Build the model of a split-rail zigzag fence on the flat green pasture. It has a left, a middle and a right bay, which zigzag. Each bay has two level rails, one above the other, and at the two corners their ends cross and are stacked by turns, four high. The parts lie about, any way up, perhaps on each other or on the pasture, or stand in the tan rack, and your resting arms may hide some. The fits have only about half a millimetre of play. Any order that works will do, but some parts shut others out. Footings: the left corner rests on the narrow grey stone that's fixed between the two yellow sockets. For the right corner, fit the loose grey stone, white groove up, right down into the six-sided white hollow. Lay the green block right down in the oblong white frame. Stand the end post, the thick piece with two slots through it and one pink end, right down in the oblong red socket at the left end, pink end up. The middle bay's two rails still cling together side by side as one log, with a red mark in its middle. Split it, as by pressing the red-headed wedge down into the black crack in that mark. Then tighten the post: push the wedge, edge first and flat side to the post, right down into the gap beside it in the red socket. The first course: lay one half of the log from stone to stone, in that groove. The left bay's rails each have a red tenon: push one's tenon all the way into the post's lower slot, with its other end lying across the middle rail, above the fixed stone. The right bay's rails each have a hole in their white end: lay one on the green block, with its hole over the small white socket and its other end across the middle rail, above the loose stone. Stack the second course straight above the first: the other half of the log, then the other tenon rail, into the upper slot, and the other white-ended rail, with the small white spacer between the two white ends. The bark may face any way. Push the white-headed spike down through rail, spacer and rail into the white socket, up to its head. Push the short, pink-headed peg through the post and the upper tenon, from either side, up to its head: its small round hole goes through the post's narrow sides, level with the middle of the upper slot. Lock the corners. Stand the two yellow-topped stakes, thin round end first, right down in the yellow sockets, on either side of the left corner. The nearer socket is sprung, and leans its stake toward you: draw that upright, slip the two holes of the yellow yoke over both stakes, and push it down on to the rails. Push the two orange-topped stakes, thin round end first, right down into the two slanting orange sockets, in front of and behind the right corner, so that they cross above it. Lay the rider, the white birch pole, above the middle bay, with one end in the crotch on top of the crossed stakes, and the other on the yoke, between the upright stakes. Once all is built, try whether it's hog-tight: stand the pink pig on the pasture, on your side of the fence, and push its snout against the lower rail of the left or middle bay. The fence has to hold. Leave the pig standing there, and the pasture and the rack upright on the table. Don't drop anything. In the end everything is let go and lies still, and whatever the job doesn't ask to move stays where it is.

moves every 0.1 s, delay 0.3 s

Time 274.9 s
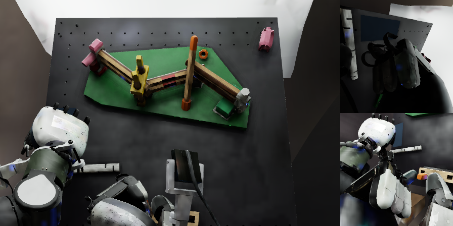C569 R489678279502599517599500486018 L446705304500600491497509600027

R499503500500499501480
R499501501500500501491
R499500501500500500495
R499500500499500500495
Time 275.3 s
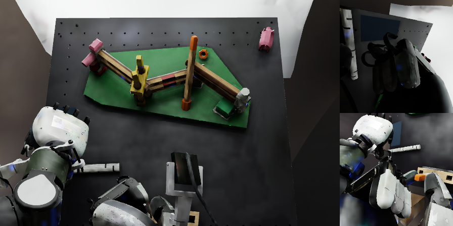C569 R489681279502599517599500487012 L446705304500600491497509600027

R499500500500500500495
R500494500
R500487501
R500483500
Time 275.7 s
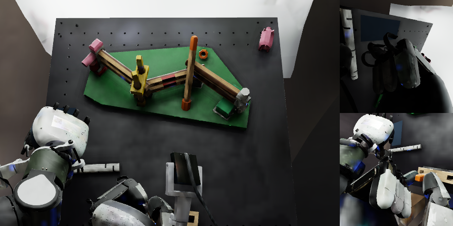C569 R489681279502599517599500487010 L446705304500600491497509600027

R499481500
R500481500
R500481500
R500482500
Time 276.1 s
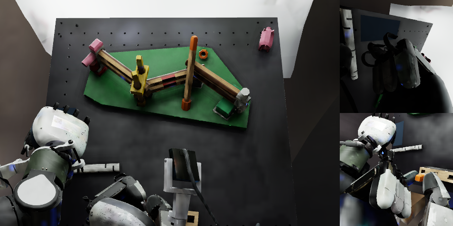C569 R488677279502599516599500487010 L446705304500600491497509600027

R500482500
R500488500
R500494501
hold
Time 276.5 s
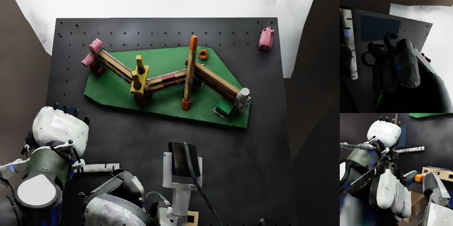C569 R488671279502599516599500487010 L446705304500600491497509600027

hold
hold
hold
hold
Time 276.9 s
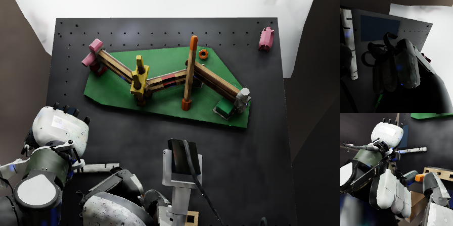C569 R488669279501599516599501487010 L446705304500600491497509600026

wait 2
R508489514505503500495
R516479529510506500495
R520478536511507500495
R520483535508506500495
R520486534506506501495
R513492523503504501495
R513494524503504501495
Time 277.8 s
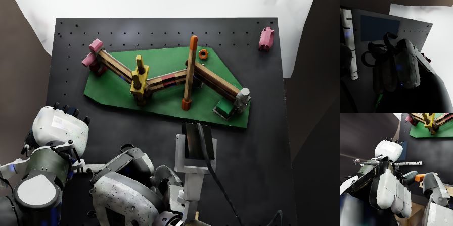C569 R494662288504596529599501483010 L446705304500600491497509600026

R514493528505504500495
R518491535506505500495
R514495525503504501495
R513497525503504501495
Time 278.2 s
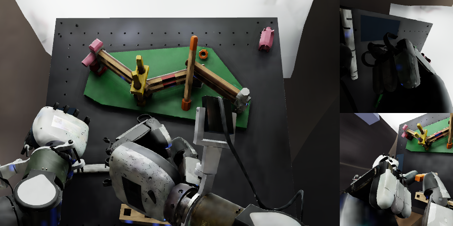C569 R499658298505594535598502479010 L446705304500600491497509600026

R514498530505504500495
R516498535506504500495
R513499525504503500495
R513503526504504500495
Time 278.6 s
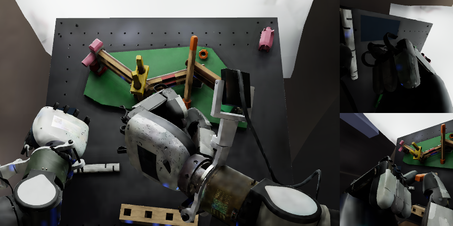C569 R504655308507591541597504475010 L446705304500600491497509600026

R512506531506504500495
R513508536507505500495
R509507525505503499495
R505512523506502499495
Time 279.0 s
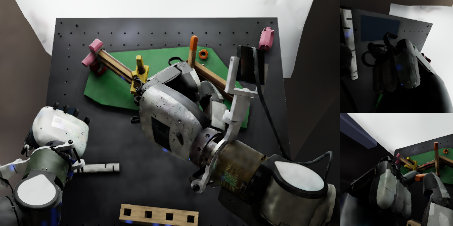C569 R509655319508587548596507471010 L446705304500600491497509600026

R501519525508503500495
R501519523507503497495
R499522518507503496495
R494522513506502499495
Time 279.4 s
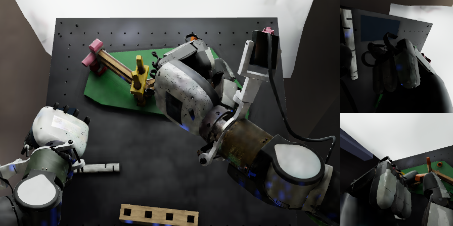C569 R514657328510584553593510466010 L446705304500600491497509600026

R493520509506501497495
R493519505504501498495
R493516503503501499495
R494514502503501499495
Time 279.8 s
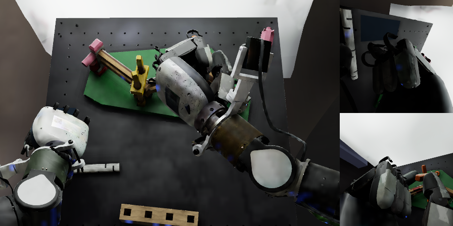C569 R515665336515578560592512462010 L446705304500600491497509600026

R495510501
R495509500
R496508500501501500495
R496509500
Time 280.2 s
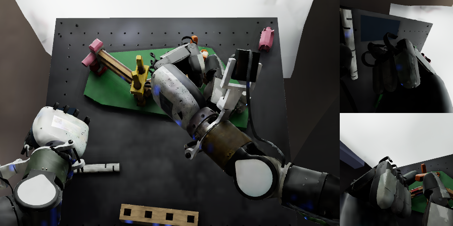C569 R513670338517575564591512461010 L446705304500600491497509600026

R495509500502501500495
R495508499
R496506499
R497503500
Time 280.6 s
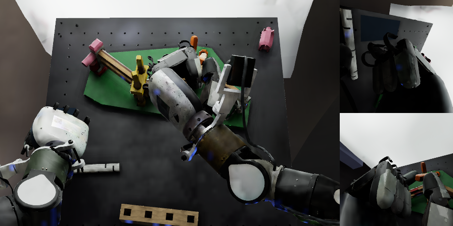C569 R512673338518574565591513460010 L446705304500600491497509600026

R499501500
R499501500
hold
hold
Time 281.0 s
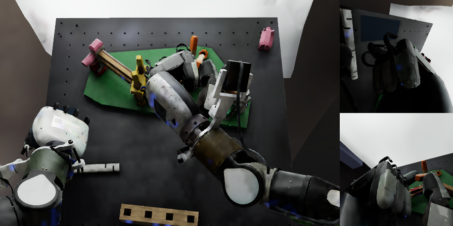C569 R511675338519573566590513459010 L446705304500600491497509600026

R499506503
R500511506
R501513508
R501512508
R501511507
R500512507
R500510505
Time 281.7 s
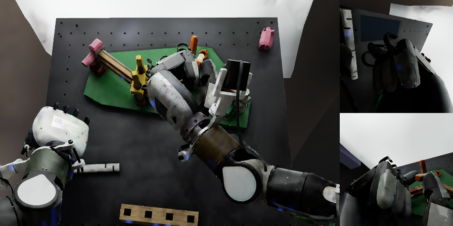C569 R511678340519573566590514459010 L446705304500600491497509600026

R500508504
R500507504
R500508504
R501509505
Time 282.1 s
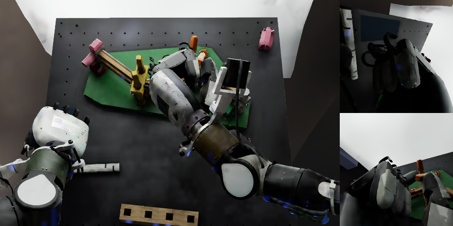C569 R512681343519573566590514459010 L446705304500600491497509600026

R500509504499500499495
R500508504
R500508504
R501508504
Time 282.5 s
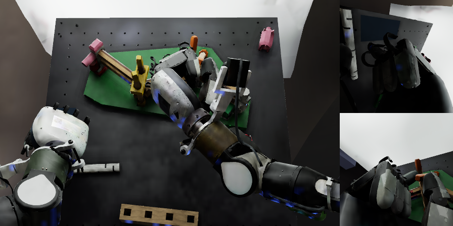C569 R512684344519573566590514459010 L446705304500600491497509600026

R501508504
R501506502
R500504501
R500503500
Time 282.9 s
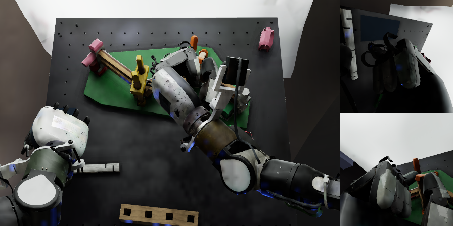C569 R513686346519573566590513459010 L446705304500600491497509600026

hold
hold
hold
R501500500
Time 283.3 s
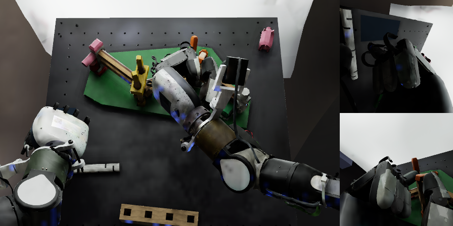C569 R513687346519573566590513459010 L446705304500600491497509600026

R503500500500499502495
R503500500
R502500500
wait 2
R500500500499500501495
R500500499497499502495
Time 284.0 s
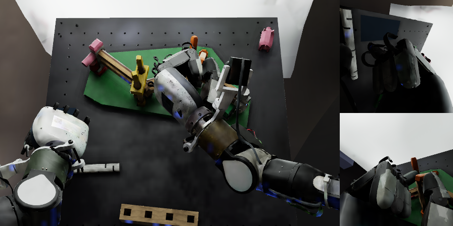C569 R513688346517573566590515460010 L446705304500600491497509600026

hold
hold
hold
hold
R500502499
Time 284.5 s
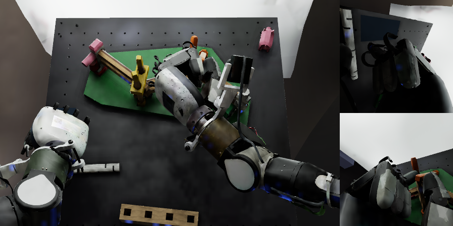C569 R513688346516574565591515460010 L446705304500600491497509600026

R500502499499498502495
hold
hold
hold
hold
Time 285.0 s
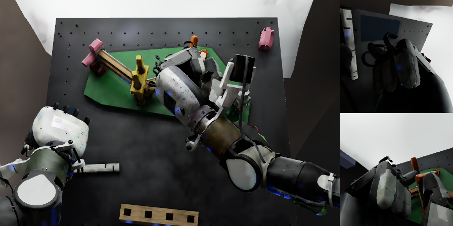C569 R513688346514575564591516461010 L446705304500600491497509600026

R501499501 L508507500
R502498502 L516513500
R502498501 L518517500
R501498501 L517519499499500500500
R501498501501501500517 L512516499
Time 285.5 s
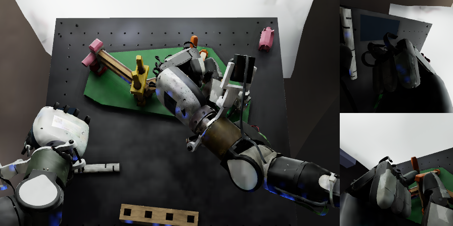C569 R513688346513575564591516462010 L446705304500600492496508600026

R501498501501501500517 L508513499
R500497499500500500512 L505508499
R500494498500500500507 L501504499
R500492498501500500506
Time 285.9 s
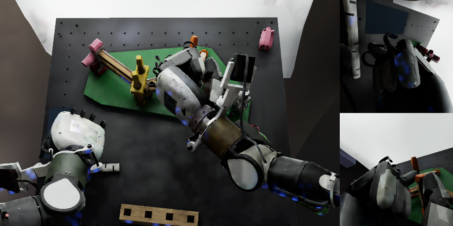C569 R513688346514576564591516462011 L452711304501600492496508600026

R499492498501500500505
R499490497501500500505
R499487496
R499485495
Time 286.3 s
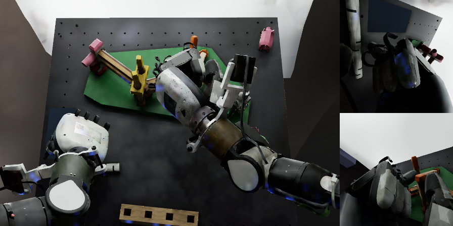C569 R513687345514576563591516461015 L453712304500600491497509600026

R500485495
R507485500498499497507
R513484505495498493507
R525485514493499492511
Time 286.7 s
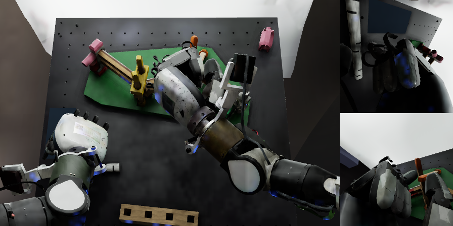C569 R513684344514576564591516461016 L453712304500600491496509600026

R533489521493500493510
R526493517495501496508
R528499519496502497510
R528505521495501497509
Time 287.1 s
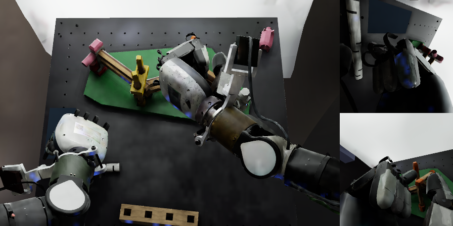C569 R515679344518579559593506464019 L453712304500600491496509600026

R526505520496501497507
R521503516497500498507
R516502513497497499506
R518510515496497500509
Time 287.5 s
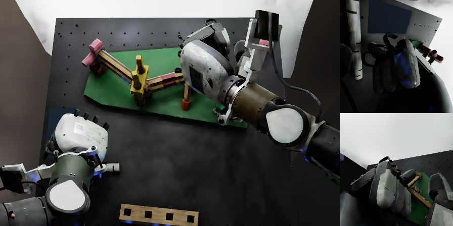C569 R526680351522583552593497464026 L453712304500600491496509600026

R525517520496499501508
R528522522495502502507
R526526520495502502507
R520527520497499501507
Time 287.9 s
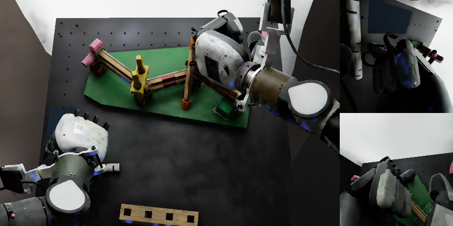C569 R532682356522584549595493469029 L453712304500600491496509600026

R516528517497498501506
R514527515498497501505
R511524513500498501505
R509522510500498501500
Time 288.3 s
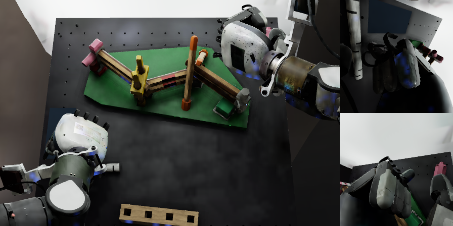C569 R542691363520587544595494468032 L453712304500600491496509600026

R506519508500498501500
R503514507
R502508504
R500507503501499501500
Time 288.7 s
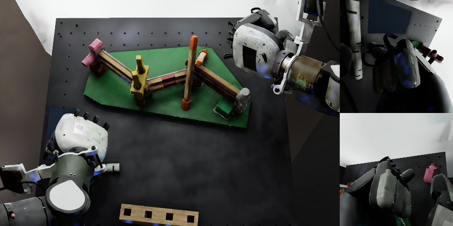C569 R547700368517588544596496471033 L453712304500600491496509600026

R500507503
R501509503501499501500
R502508503502499501500
R501509503
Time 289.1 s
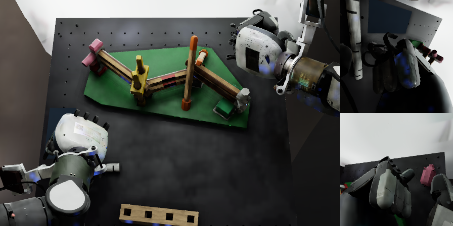C569 R548703369515588545596498472033 L453712304500600491496509600026

R501509503501499501500
R500505502
R499502501
hold
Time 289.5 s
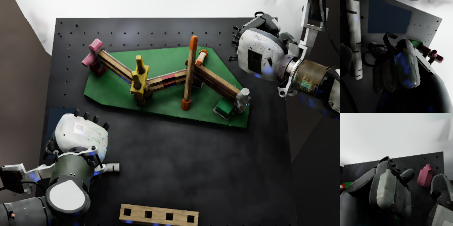C569 R549706370513587547596500473034 L453712304500600491496509600026

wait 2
L500504500
L501508500
L500511499
L501513499
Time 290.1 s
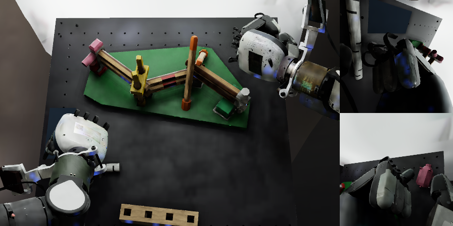C569 R549707370513587547597500474034 L453712304500600492496508600026

L500512499
L500511499
L500507499500501500495
L500506498499500500495
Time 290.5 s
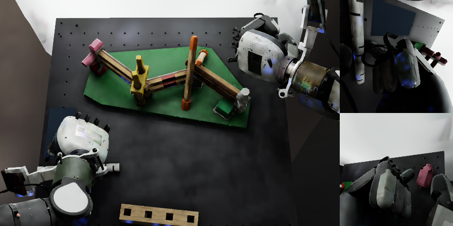C569 R549707370513587547597500474034 L453716304500600492496508600026

L500506498498500500493
L500506498499500500493
L500506498499500500493
L499505498499500500494
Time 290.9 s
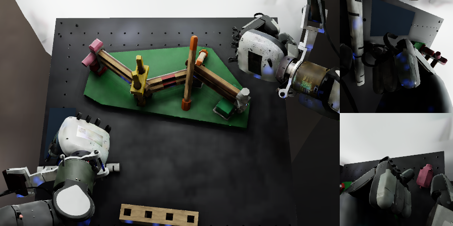C569 R549707370513587547597500474034 L453716304499600494497506600023

L499505499498500500495
L499505500499500500495
L499504501499500500495
L499504501499500500495
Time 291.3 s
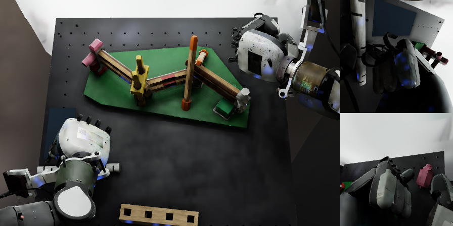C569 R549707370513587547597500474034 L453717304499600493496507600015

L499504501499500500495
L499504501499500500495
L499497502500500499507
L499490501
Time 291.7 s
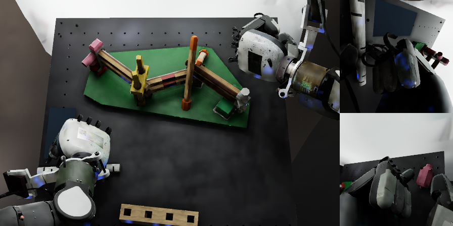C569 R549707370513587547597500474034 L453717303499600493496507600012

L499484501
L500480501
L501486502
L500493502
L499498500
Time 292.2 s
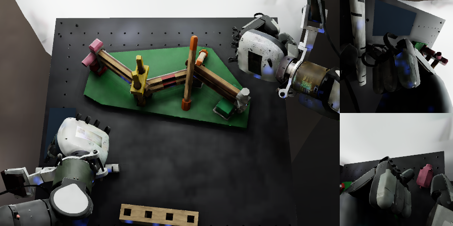C569 R549707370513587547597500474034 L453714303499600491496509600012

hold
hold
hold
hold
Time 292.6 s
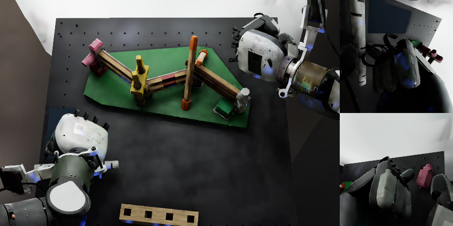C569 R549707370513587547597500474034 L453712304500600492496508600012

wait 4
L506484507500498499490
L512468513501496498492
L521457524503494496492
L525456527503494496492
L529458530503494496492
L533460532503495496492
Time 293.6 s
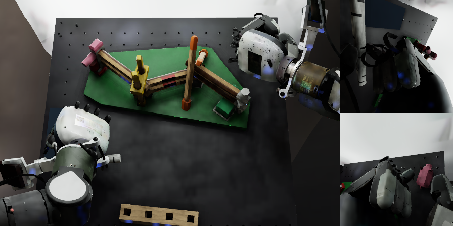C569 R549707370513587547597500474034 L455705306501600491493509599012

L535463534502496496492
L537465535502496497492
L535472532502496497492
L534477528501497497492
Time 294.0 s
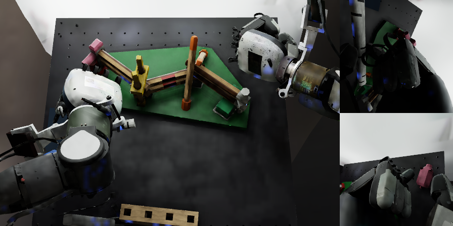C569 R549707370513587547597500474034 L463691315504600493487507599012

L530482523501498498492
L529484524501497498492
L530486525501497499492
L530488525501497499492
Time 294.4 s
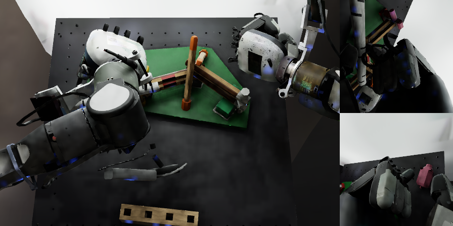C569 R549707370513587547597500474034 L476679327509600495481506598012

L530492523501497498492
L528496520501497498492
L524498517500497498492
L521499514
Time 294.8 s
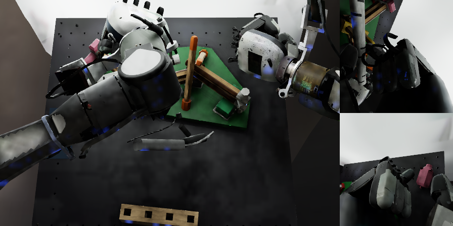C569 R549707370513587547597500474034 L485674336510599497477505597012

L516499511501499499492
L513501508501499499492
L510503506
L509504506500498499492
